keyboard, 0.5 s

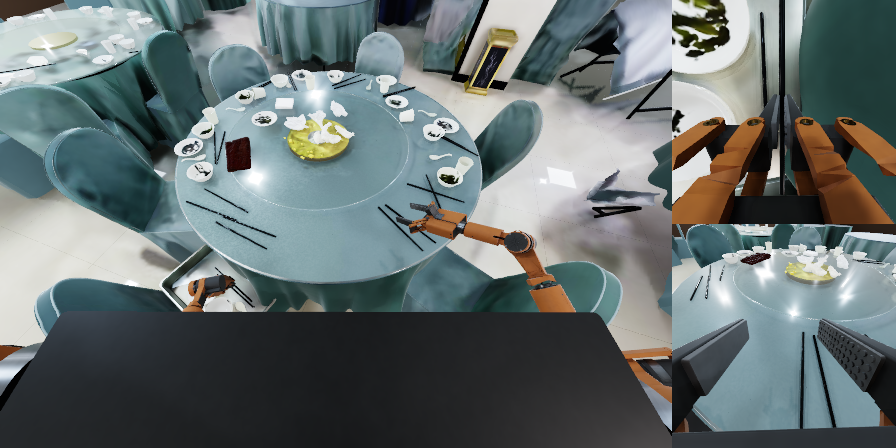R 243 646 462, -62 49 62, 70 -2 71, 71. L -475 1048 335, -6 94 34, 59 -24 77, 5. Base. Camera 823, 1 84 54, 100 -1 0

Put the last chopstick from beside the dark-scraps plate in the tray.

R> z2 L> a3 f34 s1 x5
